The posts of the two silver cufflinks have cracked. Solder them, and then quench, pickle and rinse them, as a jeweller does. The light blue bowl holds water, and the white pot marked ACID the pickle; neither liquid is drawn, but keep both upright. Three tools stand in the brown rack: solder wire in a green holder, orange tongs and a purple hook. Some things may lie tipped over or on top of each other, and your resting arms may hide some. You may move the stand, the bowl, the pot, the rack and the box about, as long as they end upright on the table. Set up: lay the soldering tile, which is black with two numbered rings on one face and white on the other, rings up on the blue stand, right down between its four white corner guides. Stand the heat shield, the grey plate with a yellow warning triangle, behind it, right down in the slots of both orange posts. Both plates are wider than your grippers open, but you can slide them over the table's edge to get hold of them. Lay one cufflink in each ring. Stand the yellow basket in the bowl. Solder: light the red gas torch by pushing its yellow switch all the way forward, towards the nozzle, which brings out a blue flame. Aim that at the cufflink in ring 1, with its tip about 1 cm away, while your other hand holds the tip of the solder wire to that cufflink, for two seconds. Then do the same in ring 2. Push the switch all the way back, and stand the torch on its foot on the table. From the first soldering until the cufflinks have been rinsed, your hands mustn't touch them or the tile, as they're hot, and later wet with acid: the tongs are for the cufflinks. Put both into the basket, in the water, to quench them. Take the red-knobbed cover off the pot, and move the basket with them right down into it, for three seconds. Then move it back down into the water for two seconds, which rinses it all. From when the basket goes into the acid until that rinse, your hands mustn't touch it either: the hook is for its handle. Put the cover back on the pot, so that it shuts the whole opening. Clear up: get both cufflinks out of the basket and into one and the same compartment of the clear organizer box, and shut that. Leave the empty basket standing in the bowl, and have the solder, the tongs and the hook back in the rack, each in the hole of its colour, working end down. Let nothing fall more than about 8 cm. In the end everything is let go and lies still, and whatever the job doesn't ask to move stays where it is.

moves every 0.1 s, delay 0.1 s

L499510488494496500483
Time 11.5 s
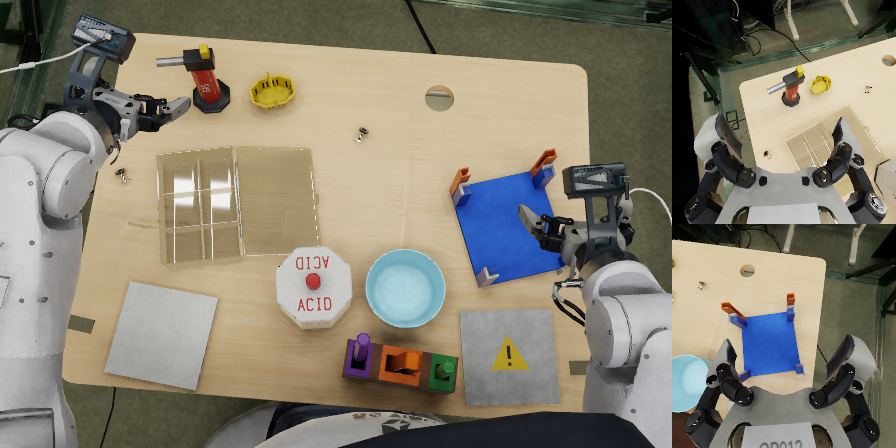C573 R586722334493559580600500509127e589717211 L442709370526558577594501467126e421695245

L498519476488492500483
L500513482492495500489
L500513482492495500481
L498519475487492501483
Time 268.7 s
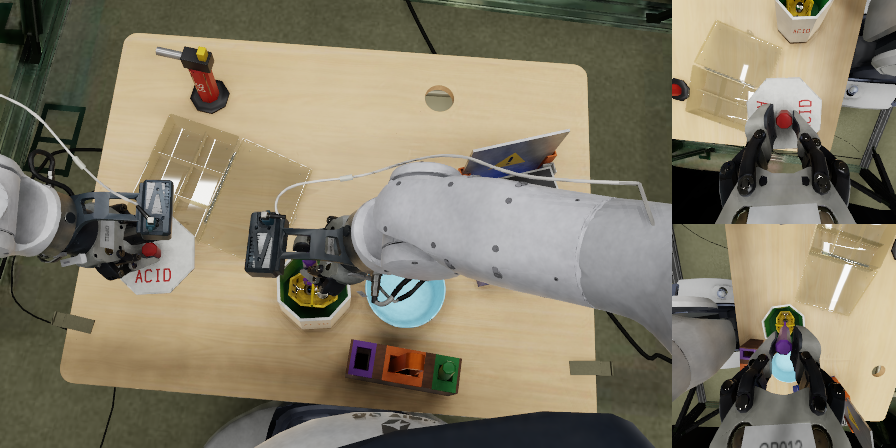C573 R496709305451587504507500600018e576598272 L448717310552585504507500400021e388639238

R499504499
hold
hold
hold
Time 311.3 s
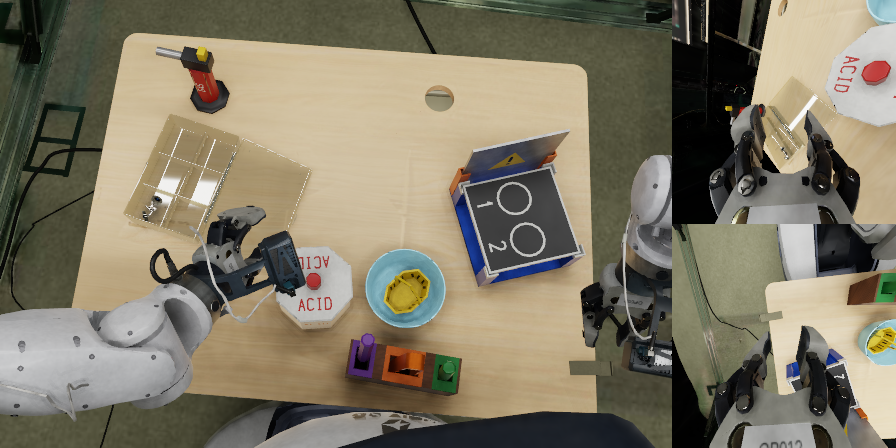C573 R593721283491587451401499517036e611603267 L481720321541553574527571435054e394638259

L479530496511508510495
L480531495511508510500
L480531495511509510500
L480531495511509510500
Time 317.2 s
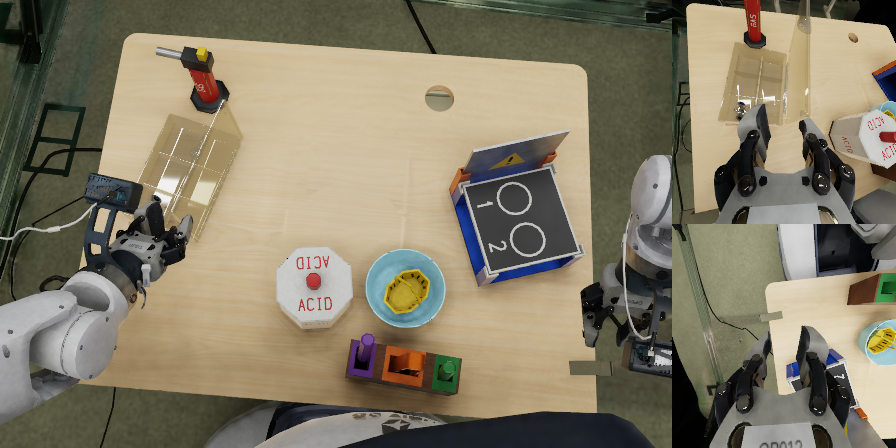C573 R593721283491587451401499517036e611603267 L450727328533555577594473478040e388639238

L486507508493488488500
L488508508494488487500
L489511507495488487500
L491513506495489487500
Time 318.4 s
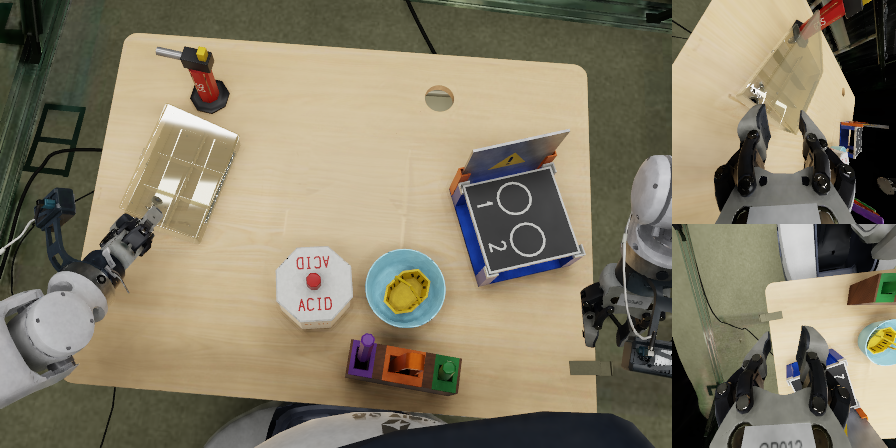C573 R593721283491587451401499517036e611603267 L438737330527556578569432525040e388642240

L498501489
L498501491
L499501491
L499501491
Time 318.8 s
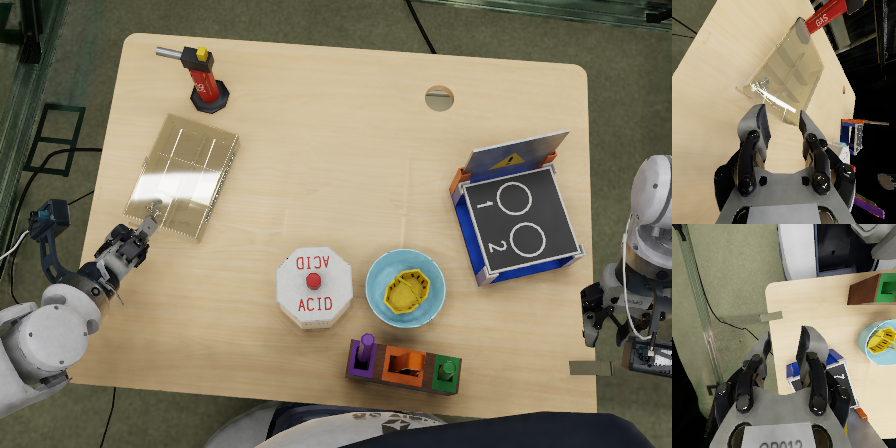C573 R593721283491587451401499517036e611603267 L437737326527556578569432525040e388640238

L499501492
L499501494
L501501496
L501501498
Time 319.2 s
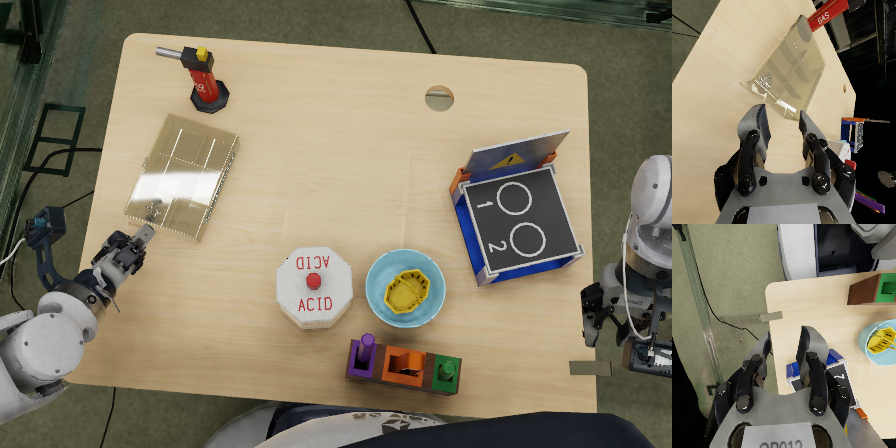C573 R593721283491587451401499517036e611603267 L436737324527556578569432525040e387639237

L501501499
hold
hold
hold
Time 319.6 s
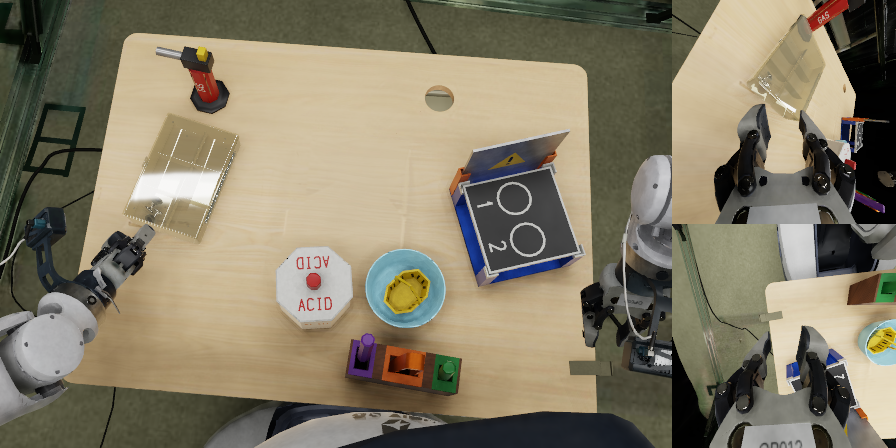C573 R593721283491587451401499517036e611603267 L436737323527556578569432525040e387639237

hold
hold
hold
hold
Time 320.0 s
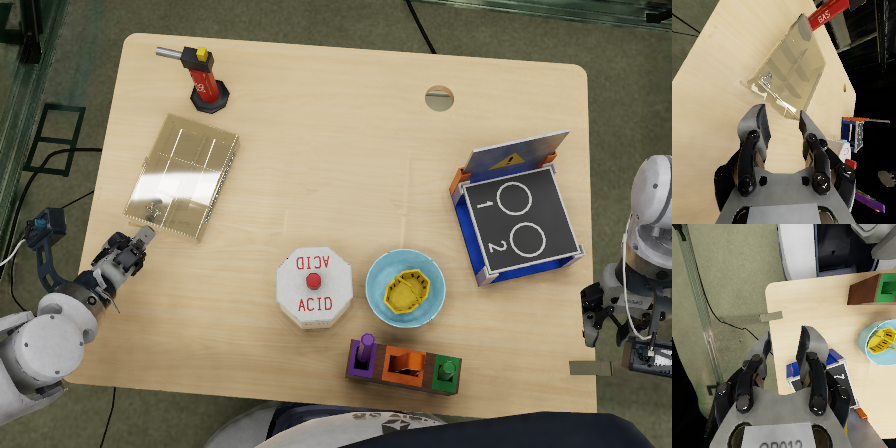C573 R593721283491587451401499517036e611603267 L436737323527556578569432525040e387639237

hold
hold
hold
hold
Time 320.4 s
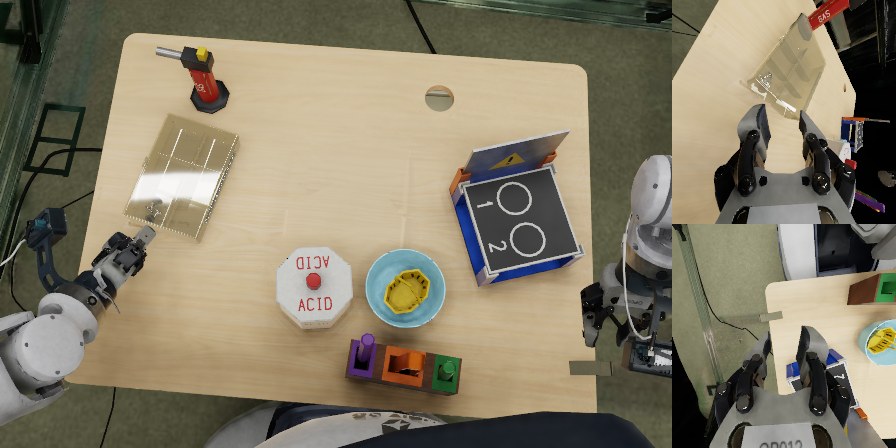C573 R593721283491587451401499517036e611603267 L436738323527557578569432525040e387639237

done
